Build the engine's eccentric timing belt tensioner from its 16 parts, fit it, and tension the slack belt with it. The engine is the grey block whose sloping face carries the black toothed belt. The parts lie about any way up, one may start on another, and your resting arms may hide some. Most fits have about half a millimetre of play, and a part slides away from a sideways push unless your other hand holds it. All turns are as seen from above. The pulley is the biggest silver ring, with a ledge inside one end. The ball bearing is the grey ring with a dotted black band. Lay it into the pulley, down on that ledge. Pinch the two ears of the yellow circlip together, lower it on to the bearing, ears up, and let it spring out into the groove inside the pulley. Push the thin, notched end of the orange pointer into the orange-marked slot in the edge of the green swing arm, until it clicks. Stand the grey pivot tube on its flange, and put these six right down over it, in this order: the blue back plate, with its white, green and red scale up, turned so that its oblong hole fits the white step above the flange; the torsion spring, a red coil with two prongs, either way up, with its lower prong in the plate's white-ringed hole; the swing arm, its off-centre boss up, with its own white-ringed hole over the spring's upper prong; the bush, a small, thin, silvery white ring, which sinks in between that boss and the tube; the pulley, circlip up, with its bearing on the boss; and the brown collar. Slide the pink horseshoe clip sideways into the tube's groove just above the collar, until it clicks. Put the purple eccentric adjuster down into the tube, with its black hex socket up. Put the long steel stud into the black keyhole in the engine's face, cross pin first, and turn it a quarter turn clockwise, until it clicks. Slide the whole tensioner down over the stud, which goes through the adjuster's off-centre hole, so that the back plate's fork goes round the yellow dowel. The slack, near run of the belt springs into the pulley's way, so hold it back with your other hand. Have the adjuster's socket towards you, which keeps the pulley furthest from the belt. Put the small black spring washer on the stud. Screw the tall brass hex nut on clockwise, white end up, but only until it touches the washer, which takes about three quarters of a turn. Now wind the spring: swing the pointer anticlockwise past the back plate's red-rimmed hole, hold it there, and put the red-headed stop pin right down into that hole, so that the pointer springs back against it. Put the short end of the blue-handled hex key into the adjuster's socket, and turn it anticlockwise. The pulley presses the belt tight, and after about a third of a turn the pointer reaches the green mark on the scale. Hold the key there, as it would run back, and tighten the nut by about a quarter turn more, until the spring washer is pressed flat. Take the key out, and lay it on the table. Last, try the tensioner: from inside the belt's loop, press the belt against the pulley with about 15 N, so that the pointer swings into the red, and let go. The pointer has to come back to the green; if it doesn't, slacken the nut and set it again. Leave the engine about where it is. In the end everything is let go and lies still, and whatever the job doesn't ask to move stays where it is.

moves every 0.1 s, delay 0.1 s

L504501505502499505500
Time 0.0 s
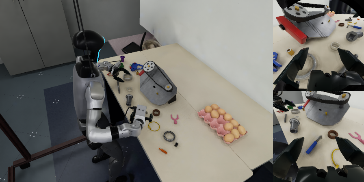C542 R507698425524530592597501474082e451678373 L482701505586530459455510411082e405682498

L507502509503499510500
L512503517506498518500
L515505521507496524500
L512507524509495528500
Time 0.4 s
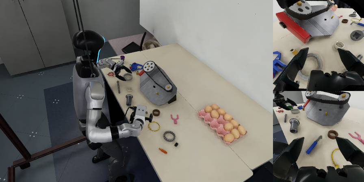C542 R507698425524530592597501474082e451678373 L487701510580546463455508411082e410678504

L507510523509494530500
L497510521509494531500
L489511519509493532500
L482511516508494530500
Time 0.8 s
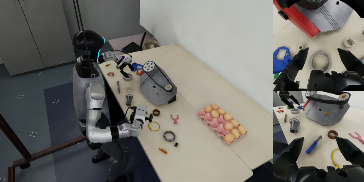C542 R507698425524530592597501474082e451678373 L489702516564572472456504410082e420671513

L480509514508494527500
L482507511507495521500
L486504510506495516500
L492502507504497509500
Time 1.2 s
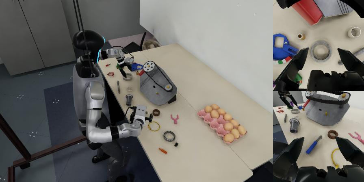C542 R507698425524530592597501474082e451678373 L483705519541589481459499409082e426664516

L496500506502498504500
L499498506
L501496507
L502496506
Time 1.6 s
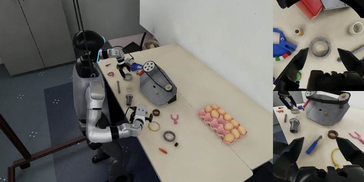C542 R507698425524530592597501474082e451678373 L481706520535592482460497408082e427663517

L502496506502498499500
L502496506503498499500
L502496506502498499500
L503496505
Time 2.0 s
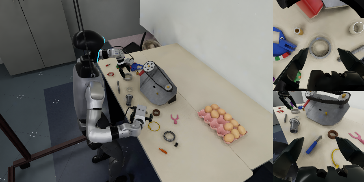C542 R507698425524530592597501474082e451678373 L481706520534592482461497408082e427663517

L503495505
L503495505
L502496505
L502496505
L502496505
L502496505
L502496505
L502496505
L502496505
L502497503
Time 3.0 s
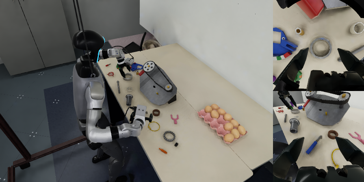C542 R507698425524530592597501474082e451678373 L481705521535592483461498408082e427663517

L501498502
hold
hold
L500506502
L500512503
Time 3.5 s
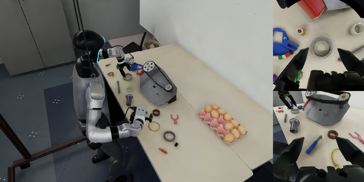C542 R507698425524530592597501474082e451678373 L481705521535592484461498408082e427663517

L501516502
L501516501
L500514500
L500512500
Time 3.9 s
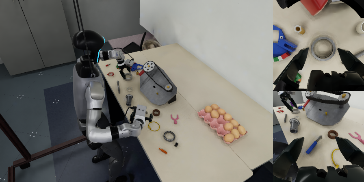C542 R507698425524530592597501474082e451678373 L481710522536592484462499407082e427665516

L500507499
L500504499
L500503498
L500502498
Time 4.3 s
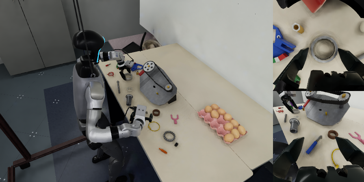C542 R507698425524530592597501474082e451678373 L481712522536592484462499407082e427666515

L500502498
L500502499
L500502499
L500502499
L500501498
L500501498
L500501498
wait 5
L500501499500500500460
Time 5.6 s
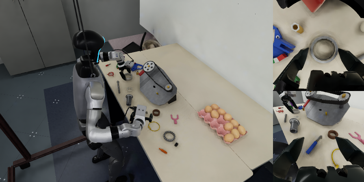C542 R507698425524530592597501474082e451678373 L482712522536592484462499408082e427666515

L500500499500500500460
L500500500500500500460
L500500500500500500460
L500500500500500500460
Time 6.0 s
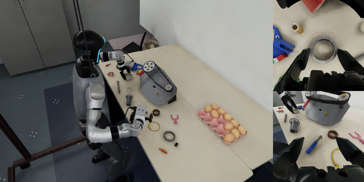C542 R507698425524530592597501474082e451678373 L482712522536592484462499408072e427666515

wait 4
R498495506502498505500 L500491500500501499490
R497490512505497511500 L500482499
R493481524509494519500 L506475492496502491490
R490476531511492525500 L513473484492503483490
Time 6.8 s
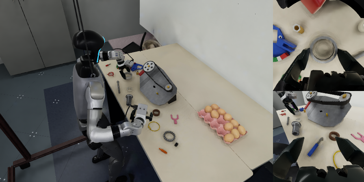C542 R507696428520528594597509477082e454678373 L481709522536592485461500408072e426666516

R488473534512491529500 L520472476488505474490
R487473534512491532500 L525470473487507469490
R487476534512491532500 L526467472486507467490
R486478534512490532500 L526466473487507467490
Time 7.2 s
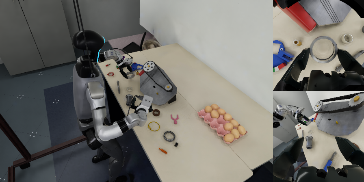C542 R504684441501515599589546492082e465678377 L488701512561572468455498411072e421671512

R487482534512491533500 L523466472487507467490
R487484534512490533500 L519467472487507467490
R488486533512490532500 L514468470487507467490
R488487533512490531500 L510468468487508467490
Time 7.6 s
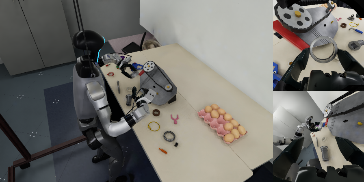C542 R501679452489500599569572508082e472681385 L495693503578543455450501413072e419679506

R489488531512491529500 L505468465487508468490
R490488530511491527500 L501468464487508468490
R492490524508492521500 L498470463487508468490
R493491519507493516500 L497470462487508468490
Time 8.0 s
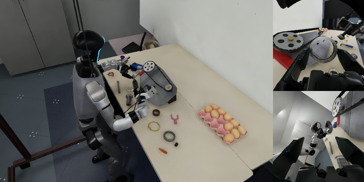C542 R499675463483481597539589524082e475685395 L498683491584504446445508417072e418687496

R495494510504496509500 L495473462487508470490
R496495505502497504500 L495475464488508472490
R497496503 L495480471490507478490
R497496503 L495485476492506483490
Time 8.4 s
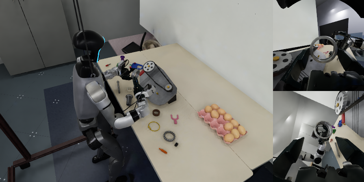C542 R498674466483476595528592528082e475686398 L497674480575468442444515419072e421692486

R497496502 L496490484495504490490
R497496502 L497494490497503494490
R497495502 L498496494498503497490
R497496502 L499496494498503498490
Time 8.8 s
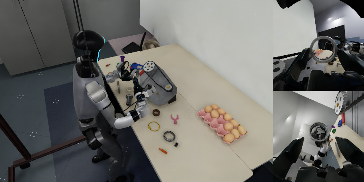C542 R498674466483476596528592528082e475686398 L497672476570458442444518420072e423693482

R497496502 L499496494498503498490
R497496503 L498496494498502499490
R497496503 L498497494498502499490
R497496502 L498496494498502499490
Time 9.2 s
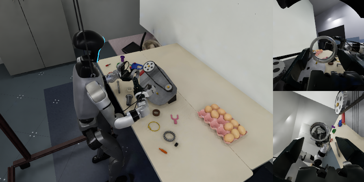C542 R498674466483476595528592528082e475686398 L497672476569458442443518419072e423693482

R498496502 L499496494498503498490
R498496502 L498497494498503498490
R497496502 L498497494498503498490
R497496503 L498497495498502499490
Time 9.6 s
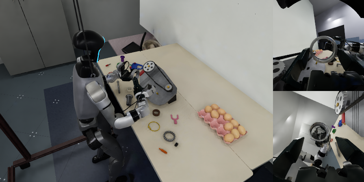C542 R498674466483475595528592529082e475686398 L497672476569458441443519420072e423693482

R497496503 L498496495498502499490
R497496502 L498496495498502499490
R497496502 L498496494498502498490
R497495502 L498497495498502499490
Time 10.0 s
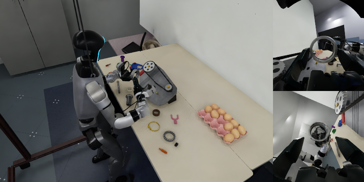C542 R498674466483476595528592528082e475686399 L497671476569458442443518420072e423693482

R497496502 L498497495498502499490
R497496502 L498497495498503499490
R497495502 L498497494498503499490
R497495502 L498497494498503498490
R496495508503497500500 L498497495498502498490
R495494513503497500500 L499497495498502498490
R496494517503496501500 L499496495498502499490
R496496517503496501500 L499496495498502499490
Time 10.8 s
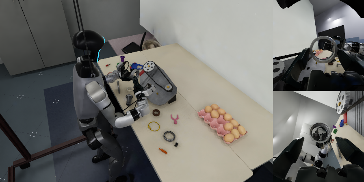C542 R497673469482473594526591531082e476686401 L497672476569458442443518420072e423693482

R496497512502497500500 L498496494498503499490
R496498507 L498496494498503498490
R497496504 L498496494498503498490
R497496503 L498496494498502498490
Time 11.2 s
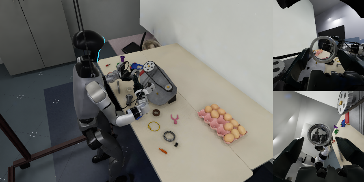C542 R497673471481472594525591532082e476686403 L497672476569458442443518420072e423693482

R497496503 L498497495498502499490
R497496503 L498497495498502499490
R497496503 L498497494498503499490
R497496503 L498497494498503498490
R497496503 L498496494498502498490
R497497502 L498496495498502498490
R498498501 L499496495498502499490
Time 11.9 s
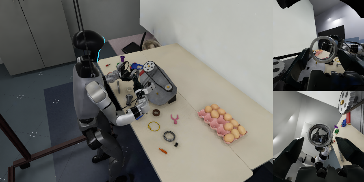C542 R497673471480472594525591533082e477686403 L497672476569457442443518420072e423693482

R498498501 L498496495498502499490
R499499501 L498496494499503499490
R498498501 L498497494499503498490
R498498501 L498497494498503498490
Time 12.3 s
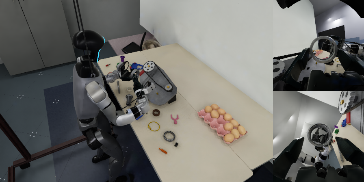C542 R497673472480472594525591533082e477686403 L497671476569458442443518420072e423693482

R499499501 L498497495498502498490
L499496495498502499490
R499498501 L499496495498502499490
L498496495498502499490
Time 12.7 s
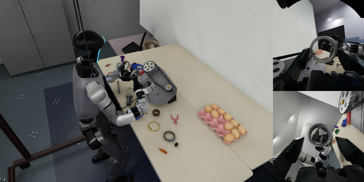C542 R496673472480471594525591533082e477686403 L497672476569458442443518420072e423693482

L498496494498502498490
R499498501 L498497494498502498490
R499498501 L498497494498502499490
L498498494498503499490
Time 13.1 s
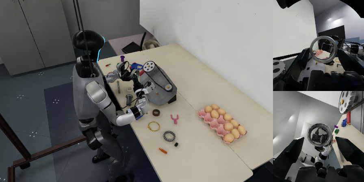C542 R496673472480472594526591533082e477686403 L497671476569457442444518419072e423693482

L498498494499503499490
L498497494499503499490
L499497495499502499490
L499497495498502499490
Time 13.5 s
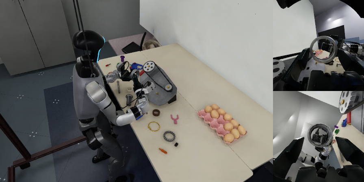C542 R496673472479471594526591533082e477686404 L497672476569458442443518420072e423693482

L499496495498502498490
R499499503 L498496494498503498490
R499499506499499501500 L498496494498503498490
R498498509 L498497495498502499490
R498498511 L499497495498502499490
R498498510 L499496495498502499490
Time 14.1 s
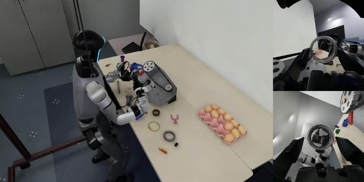C542 R495672475478472593525591533082e477686405 L497672476569458442443518420072e423693482

R499498509 L498497494498502499490
R500499505 L498496494498503498490
R500500502 L498496494499503498490
L498496494499503498490
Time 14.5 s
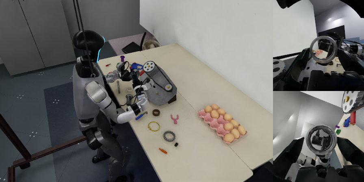C542 R495671477478472593525591533082e477686407 L497671476569458442443518420072e423693482

L498497495498502499490
L498497495498502499490
L498497495498502499490
L498497495498502498490
L498497494498502498490
L499497496
L499498496
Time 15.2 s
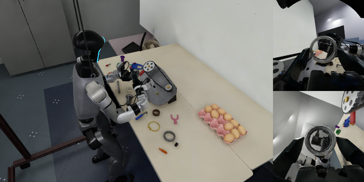C542 R495671477478472594525591533082e477686407 L497671475569457442443518420072e423693482

L499498496
L499498497
L499498497
L499498497
L499498497
L499498497
L499498497
L500499498
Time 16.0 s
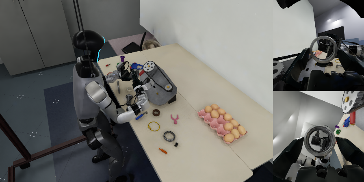C542 R495671477478472594525591533082e477686407 L497671475568456442443518420072e423693482

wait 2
R500500499
R499499497
R499499497
R500498498
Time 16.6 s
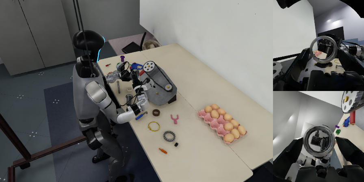C542 R495671477479472594524591533082e477686407 L496671475568456441442517420072e423693481

R501498499
hold
hold
hold
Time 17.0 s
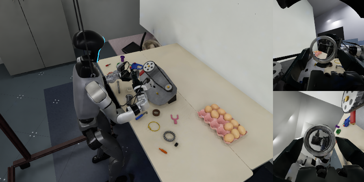C542 R495671476479472594524591533082e477686407 L497671474568455441442517420072e423693481

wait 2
R500499499501500499460
R500499500501500499460
R500501500500500499460
R500501500500500500460
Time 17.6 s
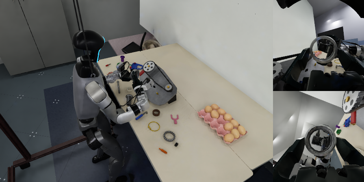C542 R495670476478471593524591534072e477686407 L496671474567455441442518420072e423693481

R500501500499500500460
hold
hold
hold
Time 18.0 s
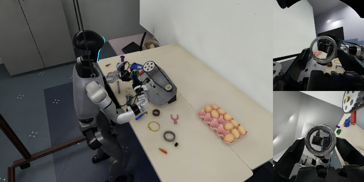C542 R495670476478471593524591534072e477686407 L497671474567455441442517420072e423693481

hold
L500500500501500500514
L499500500501500500510
L499500500501500500508
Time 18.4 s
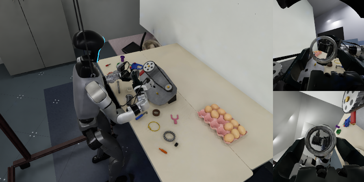C542 R495671476478472594524591533072e477686407 L497670475568455442442517420080e423693481

hold
hold
hold
hold
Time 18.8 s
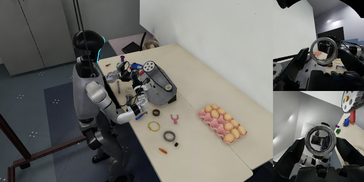C542 R495671476478472594524591533072e477686406 L497670475567455441442518420081e423693482

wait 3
R503504490497501496490 L493506507
R506509480493501492490 L486511513
R510517461487502485490 L484514527500496506485
R513522448483502481490 L485515536500492511485
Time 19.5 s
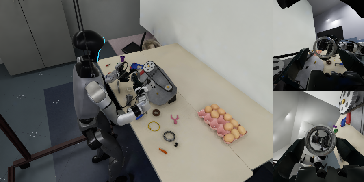C542 R497673469477481596533591526072e478683399 L493674478569458441442518420074e419692484

R515526438479503477490 L490514547501488520492
R516527435478503476490 L494512553502484525500
R518527433478504474490 L496512557502482528500
R520526433478504473490 L496512558502481528500
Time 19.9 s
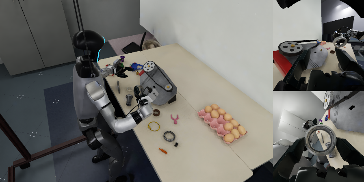C542 R502683446480515597559581500072e477674383 L489681496587484453453506412066e411687491

R521526432478503473490 L492512558502480528500
R523525431478503472490 L488513557503480529500
R525525429478504471490 L481513555503479529500
R526524428477505470490 L477513554503479529500
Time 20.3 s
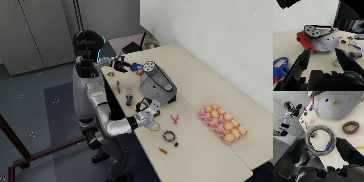C542 R507692425489541591577561481072e472666372 L486686513594515470470498405066e406680499

R527522428477505470490 L471513552503479529500
R527521428477504471490 L468512551503479529500
R525518436479504474490 L467511549503480527500
R521516443481504478490 L468510547503481525500
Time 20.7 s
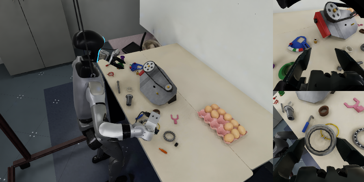C542 R514702402510563577591526467072e465662367 L476692529586550492493496400066e402671506

R514518460487503485490 L473508540503483520500
R509520473491503491490 L478506533502486516500
R505518484494502496490 L487501521502491508500
R502514488496502499490 L493499513501495504500
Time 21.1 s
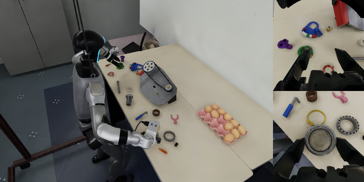C542 R518709391522569569593506464072e463665367 L467696541570571506510499401066e403665511

R501508490497502500490 L497497508501497500500
R501504491497502500490 L498497508501497500500
R501503491497502500490 L498495508502497499500
R501502492497502500490 L498495507502497499500
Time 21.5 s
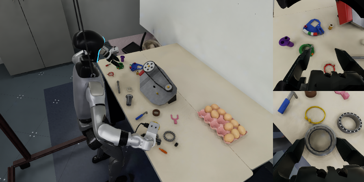C542 R518710391522569569593506464072e463666368 L466696541570571507511499401066e403664511

R500502491497503500490 L498495507
R500502491497503500490 L499495507
R500502491498503501490 L499495507
R500502491498503501490 L499495507
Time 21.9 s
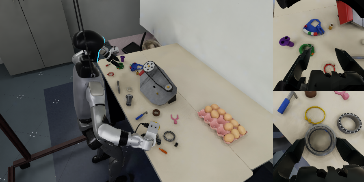C542 R518710391522569568593505464072e463666368 L466696541569572507511499401066e403664511

R500502491498503501490 L498495507
R500503491497503500490 L499495507
R500503491497502501490 L499495507
R500502491497502501490 L499495507
R500502491497503501490 L499495507
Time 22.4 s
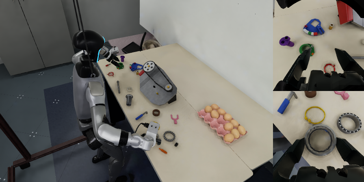C542 R518710391522569569593506464072e463666368 L466696541569572507511499401066e403664511

R500502491497503500490 L499495507
R500502491497502500490 L499496506
R500502491497502500490 L499497504
R500502491498502501490 L499498503
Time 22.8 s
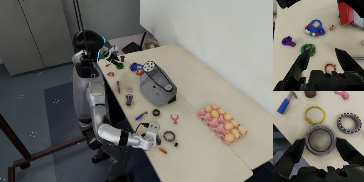C542 R518710391522569568593505464072e464666368 L466695542570571509513500401066e403664511

R500502491498503501490 L499499502
R500502491498503500490 L499500502
R500502491497503500490
R500502491497503500490
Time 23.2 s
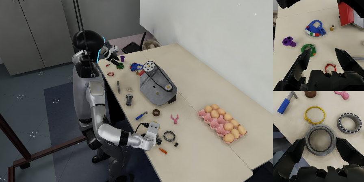C542 R518710391522569569593506464072e464666368 L466695542570571509513500401066e403664511

R499502491497503501490
R499502491497503501490
R499502491497502501490
R499503491497502501514
